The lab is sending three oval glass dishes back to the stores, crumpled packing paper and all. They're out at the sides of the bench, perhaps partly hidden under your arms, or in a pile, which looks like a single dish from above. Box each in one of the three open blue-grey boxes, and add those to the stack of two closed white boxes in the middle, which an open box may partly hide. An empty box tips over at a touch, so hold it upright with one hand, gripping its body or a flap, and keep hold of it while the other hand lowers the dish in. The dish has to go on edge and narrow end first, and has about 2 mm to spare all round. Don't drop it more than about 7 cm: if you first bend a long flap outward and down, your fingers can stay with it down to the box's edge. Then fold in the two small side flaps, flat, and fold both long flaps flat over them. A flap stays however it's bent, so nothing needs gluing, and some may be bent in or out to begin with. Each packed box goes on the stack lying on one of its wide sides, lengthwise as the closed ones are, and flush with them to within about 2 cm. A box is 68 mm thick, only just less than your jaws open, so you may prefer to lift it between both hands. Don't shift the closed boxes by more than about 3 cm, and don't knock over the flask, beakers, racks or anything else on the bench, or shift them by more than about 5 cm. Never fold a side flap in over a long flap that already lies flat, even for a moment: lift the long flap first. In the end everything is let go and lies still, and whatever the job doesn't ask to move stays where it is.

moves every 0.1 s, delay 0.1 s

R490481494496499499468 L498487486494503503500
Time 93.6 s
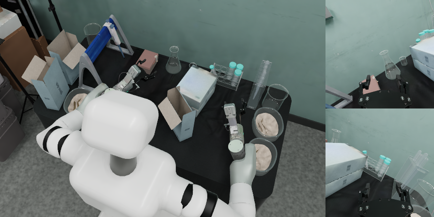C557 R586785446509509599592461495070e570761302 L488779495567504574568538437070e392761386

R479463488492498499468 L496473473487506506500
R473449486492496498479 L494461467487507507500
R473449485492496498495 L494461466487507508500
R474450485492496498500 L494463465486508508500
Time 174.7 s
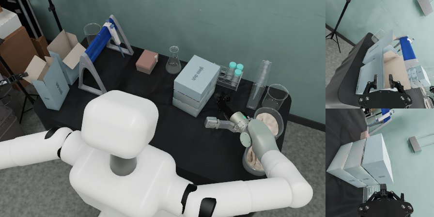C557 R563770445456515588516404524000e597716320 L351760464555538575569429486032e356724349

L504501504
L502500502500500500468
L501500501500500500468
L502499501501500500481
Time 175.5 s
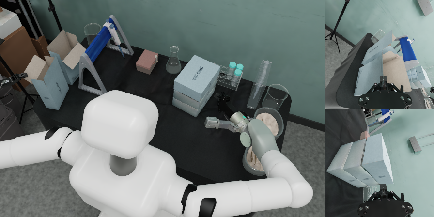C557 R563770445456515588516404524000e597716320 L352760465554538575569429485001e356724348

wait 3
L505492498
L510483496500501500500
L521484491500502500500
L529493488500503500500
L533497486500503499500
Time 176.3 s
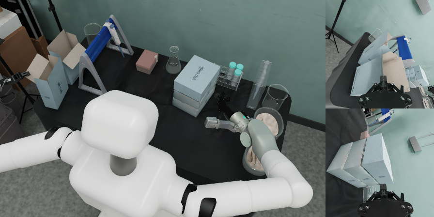C557 R563770445456515588516404524000e597716320 L360756462556538573569429484001e357725344

L534497486500503500500
L535497485501503500500e504500479
L535497486501503499500e504497480
L520501490
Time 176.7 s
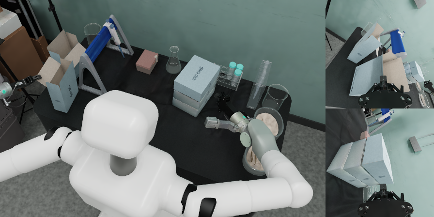C557 R563770445456515588516404524000e597716320 L374755457559537571568429481001e359728336

L520499490500502500500
L528499488500503500500
L535498486500504500500
L521499491e502495490
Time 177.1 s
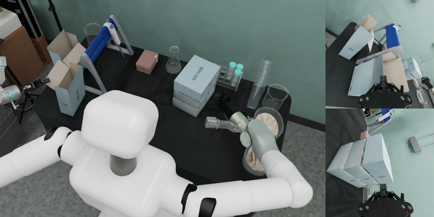C557 R563770445456515588516404524000e597716320 L384755452561538569567429479001e361728331

L521500490e502494490
L528501488500502501500
L536500485500504500500
L521499491
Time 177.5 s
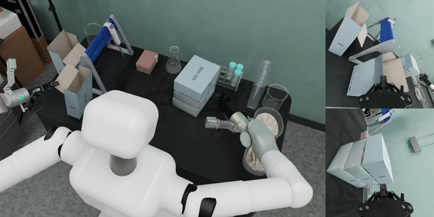C557 R563770445456515588516404524000e597715320 L395755448563538568567429477001e362727327

R499485499497502502500 L520500492500503500500
R498470499494504503500 L527500491500503500500
R498457500494504503500 L534499489500504499500
R498467501497502502500 L523499492500503500500
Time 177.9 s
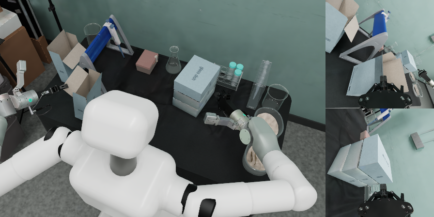C557 R562762444459522589521408532000e598712316 L405755444566538565566429474001e363728324

R498468501497502502500 L524500493500503500500
R497468499493504503500 L531500492500504500500
R495457500494504504500 L537499490500506499500
R496471500498502502500 L522498494500504499500
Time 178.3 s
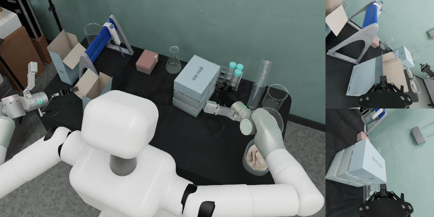C557 R561750444462528588527412539000e599707312 L416755441570538561564429471001e364729323

R494477499497502502500 L522499495500504500500
R491480497492504503500 L530500495500505500500
R487471498493504504500 L539499493500507500500
R483476496493504504500 L538499494500507500500
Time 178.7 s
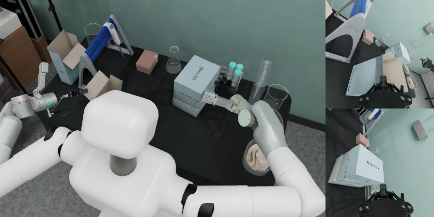C557 R558742443466534587534417545000e599703309 L427755439573538557562429467001e363729326

R480484495491505504500 L539498494500508500500
R478487494491504504500 L539499495500508500500
R484490497496501502500e500501503 L524499497501505500500e498506512
R483494497495502503500e500502506 L523499497500505499500e498507514
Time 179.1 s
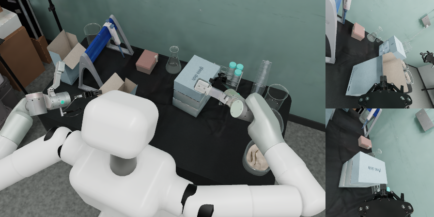C557 R552737441469542585540425552000e599701310 L441755437578538550559429461001e361730333

R479501494491505505500 L530500498500507499500
R470499492490504505500 L539499497500509500500
R480496496495501502500 L524499498500505500500
R482495497495501502500 L524499497501506500500
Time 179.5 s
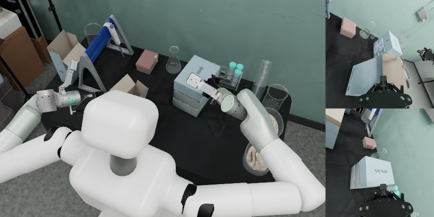C557 R545738438472551581548434558000e598701314 L452755437582538543555429457001e359731341

R480499495492505504500 L531500498500507500500
R473497494491504505500 L537500497500508500500
R481497497495501503500 L523500498500505500500
R484496498495502502500 L523500498500506501500
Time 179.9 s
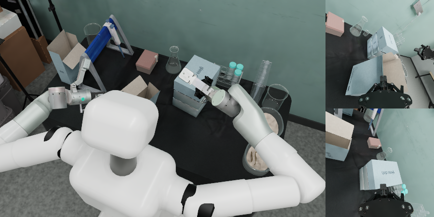C557 R538738436474558577556444561000e598699319 L463755436586537536551429452001e358729353

R481499495491505504500 L531500499500507501500
R475496495491504504500 L537501497501509500500
R483496498495501502500 L522501498500506500500e501493528
R485497498495502503500 L522501498500505501500e503488530
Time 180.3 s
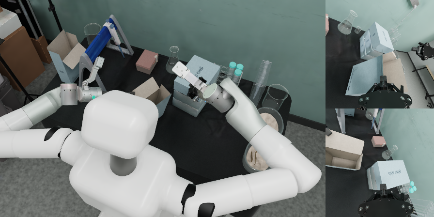C557 R531738434475566571562455564000e596698325 L475755435589537528546429447001e358722368

R484499496492505505500 L530500500500506500500
R478498496491504505500 L536501497500509501500
R485498498494502502500 L521503499501506502500
R482498497492504504500 L512509501502505505500e527429543
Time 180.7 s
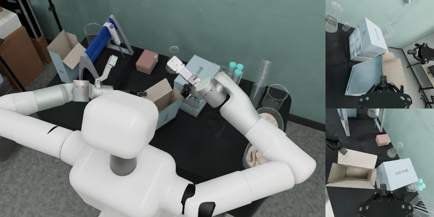C557 R525738432476573563570468564000e594697333 L487754435591536520541428443001e363704387

R478500494489506506500e490487521 L517510500500504502500e532447540
R480499497492503504500e491481516 L515512496500505503500
R487498499493504502500 L504512499499503502500
R487498498492505504500 L498508505
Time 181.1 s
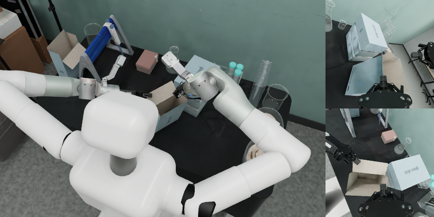C557 R519739430475579556576480562000e591693338 L491757434591537516539429442001e370690396

R486499498492504504500 L497508506
R490498499495503502500e491475506 L497507504e498506500
R492499500495502502500e491471503 L496508504e497508499
R495499499495503501500 L494508505
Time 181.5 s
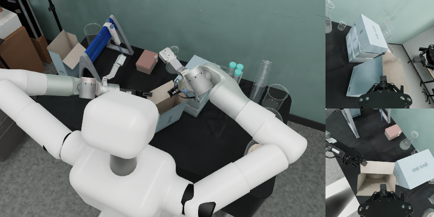C557 R514740428473584548580492560000e588689342 L491758437592536516538429441001e370691397

R494499500495504502500 L494509505
R492500499494503503500 L494510505
R493500500494503503500e490479504 L494510505
R496500501497501501500e492481501 L495509502
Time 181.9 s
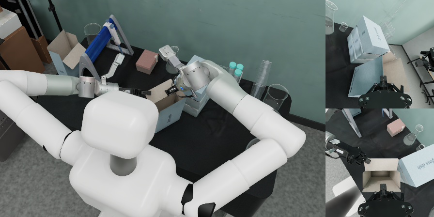C557 R511741427471586541583501556000e586683343 L490758439592535517538429441001e370692397

R501498502 L496508499
R500498501 L497508498
L497508498
L497508498
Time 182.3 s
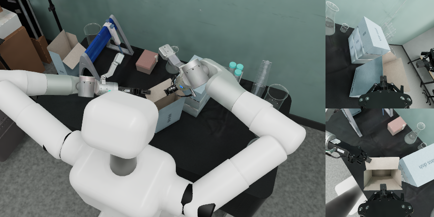C557 R511740428472587541583500556000e584680343 L490758439592535517538429441001e370692397

L497508498
L497508498
L497508498
L497508498
L497508498
L497508498
L497508498
L497508498
L497495498
L497482498
L500483499
L502490501
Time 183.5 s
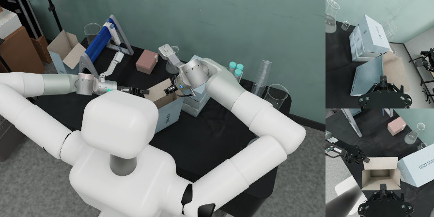C557 R511740428472587541583500556000e584680343 L489755439591538516540429442001e367693394

hold
hold
L498499502e497503497
L492499504500497501500e492511490
L485500508500495501500e485522481
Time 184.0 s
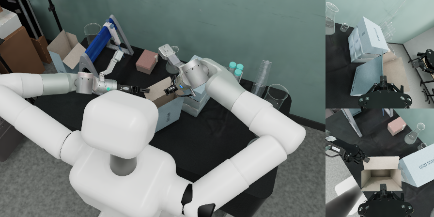C557 R511740428472587541583500556000e584680343 L487755440590539518542430442001e365697391

L483499506499495500500e482535475
L484499505498494500500e484547471
L489500501498495500500e489557471
L501497496499499498500e499566476
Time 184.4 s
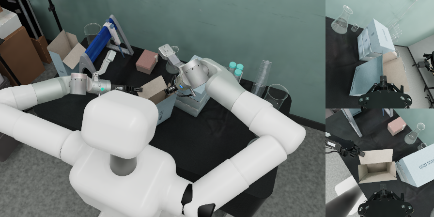C557 R511740428472587541583500556000e584680343 L480757441588542523548430447001e361713382

L511495492500501497500e510569482
L519494489500503496500e519567488
L525492486501505496500e526560495
L526491488502505497500e528549499
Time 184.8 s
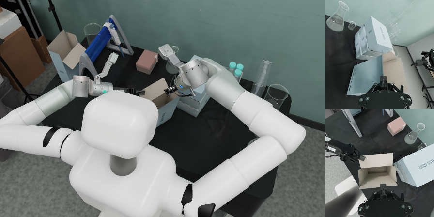C557 R511740428472587541583500556000e584680343 L486756437589540520544429445001e365737376

L523490490503504497500e525536502
L515491494502503498500e517522502
L507495497e508509502
L502497500
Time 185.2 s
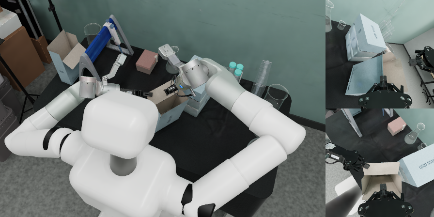C557 R511740428472587541583500556000e584680343 L492754434591538516540429442001e373749376

hold
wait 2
L502504494
L504507488
L504510488
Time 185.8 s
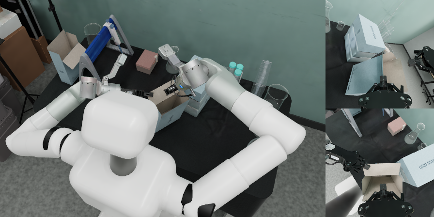C557 R511740428472587541583500556000e584680343 L493755431591538517540430441001e373750375

L502510492
L497508501
L493506509
L490506514
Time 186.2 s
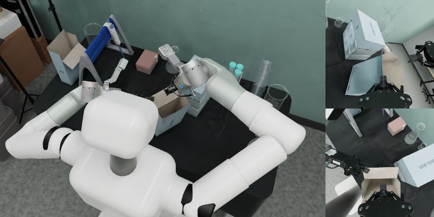C557 R511740428472587541583500556000e584680343 L493757431592537516539429442001e373750374

L490505514
L491505512
L494504508
L495504506
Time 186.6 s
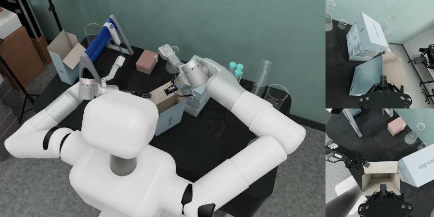C557 R511740428472587541583500556000e584680343 L490758435592537516539429442001e372749374

L495504506e495492502
L494505507e494491503
L494505507
L494505506
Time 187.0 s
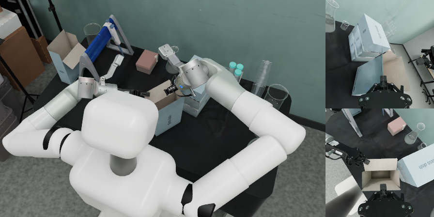C557 R511740428472587541583500556000e584680343 L488759438591537516539429442001e371748375

L496504505
L497503503
L498502501
L499502500
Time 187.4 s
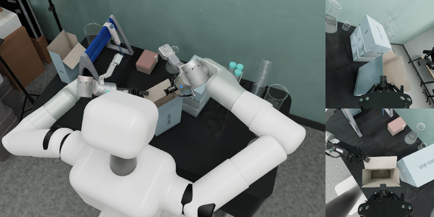C557 R511740428472587541583500556000e584680344 L487759439591537517539429442001e371747375

L499502500
L499502500
L499502500
hold
R498513506 L499501501
R495527513 L498501502
R495524508 L499501502
R497524503e496502507 L499501502
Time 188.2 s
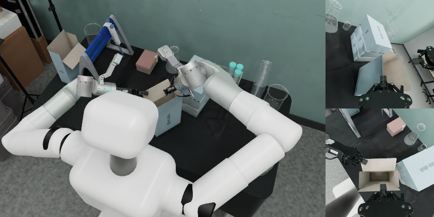C557 R510747431472586542583500556000e583682347 L487760439591537516539429442001e371747376

R498527505e496503506 L498501503
R504528497 L498501502
R506523489 L499501502
R513517480
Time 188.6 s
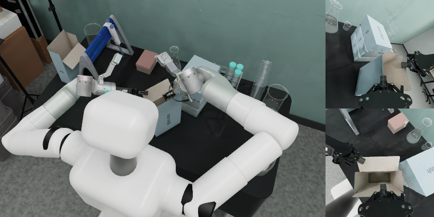C557 R511756431472586542583500556000e584684346 L487760440591537516539429442001e371747376

R518513475 Le497495501
R513507484 Le496494501
R509511487
R509514487
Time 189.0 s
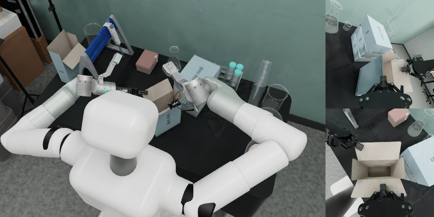C557 R516759424472586542583499556000e588687341 L487760440591538516540429441001e370746376

R510516485
R506509492
R503509496
R501511497
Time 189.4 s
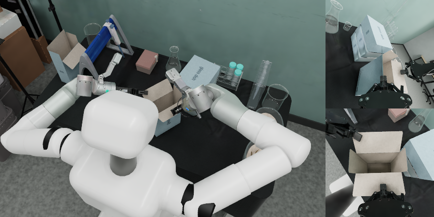C557 R518764421472586542583500556000e590689338 L487760440591537516540429442001e370746376

R501512496
R502510497
R502509498
R502509497
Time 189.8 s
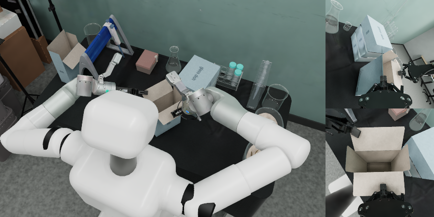C557 R519768420472586542583500556000e591691338 L487760440591537516540429442001e370746376

R502509497
R502507497
R501504498
R500502499
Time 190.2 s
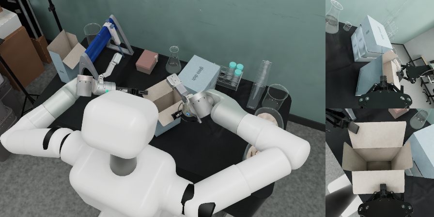C557 R519770419472587541583500556000e591691337 L487760440591537516540429442001e370746376

hold
hold
R501483499
R502464498500499500500
R515467495500497498535
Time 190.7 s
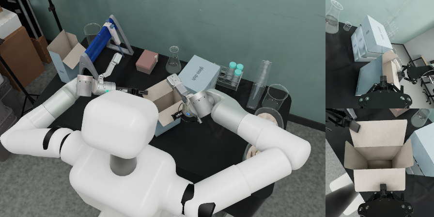C557 R520763418471587539582501558003e592690334 L487760440591537516540429442001e370746376

R527483488499495496535
R533498484498496495527
R532505483498496495508
R531509482497495496500
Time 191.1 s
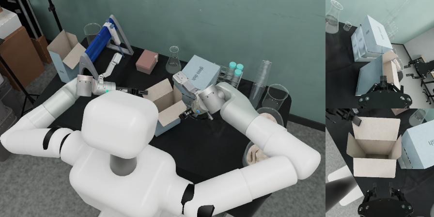C557 R530762412474590536577497563034e594687328 L487760440591537516540429442001e370745376

R520506489498497498500
R521505489498498497500e501491486
R527507485498496496500e501489482
R533508483498496495500
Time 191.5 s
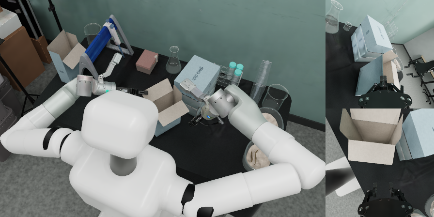C557 R540766406477592530573496568034e595687321 L487760440591537516540429442001e370745376

R521504490499498497500
R519505489498497498500
R525507485498495496500
R532509483497496496500
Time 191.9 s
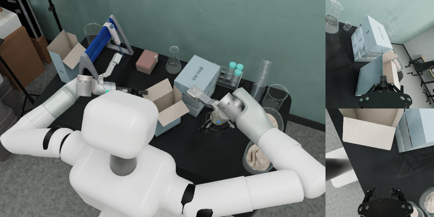C557 R550769400480594526568494573034e596685315 L487760440591537516540429442001e370745376

R520504490499498498500
R521505490499498497500
R526507485498496496500
R531509482497496496500
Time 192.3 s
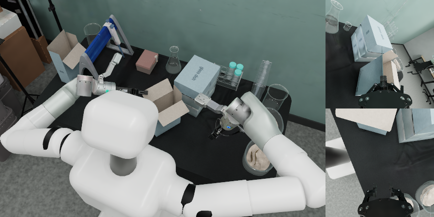C557 R559772394483596522563494577034e596686309 L487760440591537516540429442001e370745376

R520504490499498498500e503512487
R520505490499498497500e503515487
R525509485498496497500
R529511482497495497500
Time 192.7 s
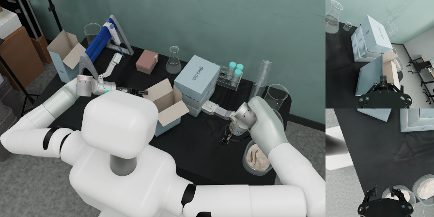C557 R571776388488598517557493582034e597689303 L487760440591537516540429442001e370745376

R520505489498498498500
R520504490498498497500e501514489
R526507486498495496500e501517485
R529512482497496497500
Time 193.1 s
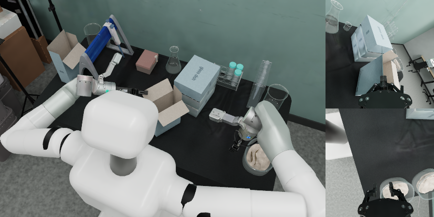C557 R581778383492599513551492586034e597693298 L487760440591537516540429442001e370745376

R519508487498498498500
R519506488499498498500
R526507486498496496500
R529509483497496496500
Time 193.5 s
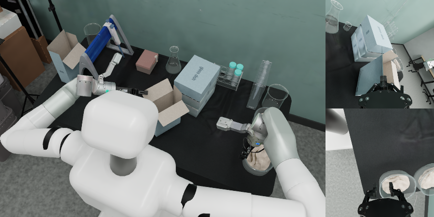C557 R589781377496599510547493588034e597696294 L487760440591537516540429442001e370745376

R519506489498498498500e499511491
R516505491499499498500e499511491
R514506490499498498500
R513506490498498499500
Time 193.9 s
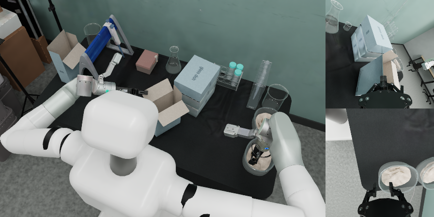C557 R597783373499600508542493591034e597699291 L487760440591537516540429442001e370745376

R512504493499498499500
R511504494
R508503494499500499500
R507502495
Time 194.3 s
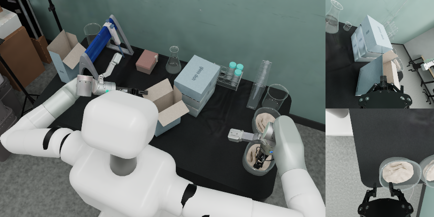C557 R601785371501600506540494591034e597699289 L487760440591537516540429442001e370745376

R506502496500499499500
R507502496500499499500
R506502496499499499500
R504501498
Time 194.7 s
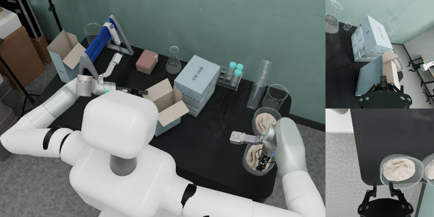C557 R603786369502600506539494592034e596700289 L487760440591537516540429442001e370745376

hold
hold
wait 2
R503514500500497500495
R506526500500494500495
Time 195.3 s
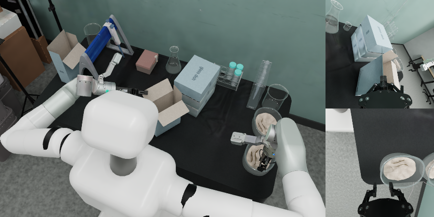C557 R604789370502600507536493593031e597700289 L487760440591537516540429442001e370745376

R504521497499496501500
R502518497499497500500
R502519500
R501520498499498500500
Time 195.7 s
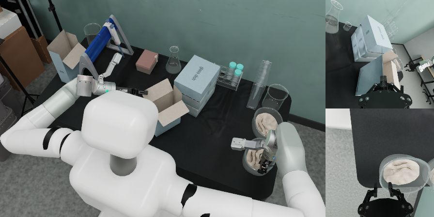C557 R606796369502600506532493595030e597700291 L487760440591537516540429442001e370745376

R500512499e501507503
R500510499e501507501
R499511499
R499511497
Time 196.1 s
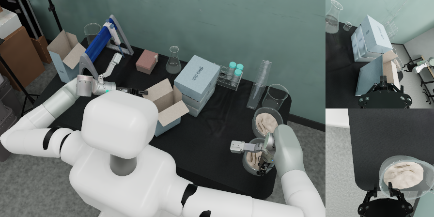C557 R606801369502600506531494595030e598702293 L487760440591537516540429442001e370745376

R499509500
R499508500
R499508500
R499508500
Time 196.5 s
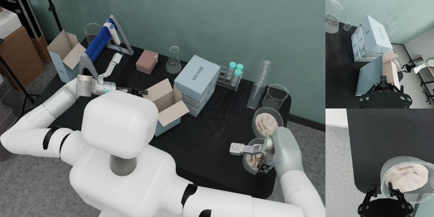C557 R606804369502600506531494595030e598702294 L487760440591537516540429442001e370745376

R499505499
R499502499500499501470
R500501500500499500470
R500501500500500500482
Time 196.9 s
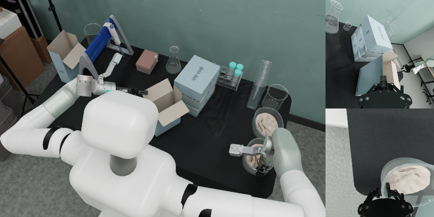C557 R606805369502600506530494595009e598702295 L487760440591537516540429442001e370745376

R500500500500501500491
R500500500500500500491
R500500500500500500491
hold
